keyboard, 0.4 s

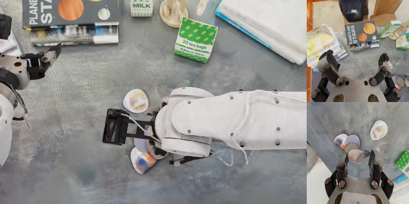R 7 843 65, -22 98 2, 13 1 99, 64. L -245 707 225, 10 59 80, 99 0 -12, 120. Camera 913, 0 99 15, 100 0 0

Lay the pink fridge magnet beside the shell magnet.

R> d11 f10 w42 i1 l1 x17
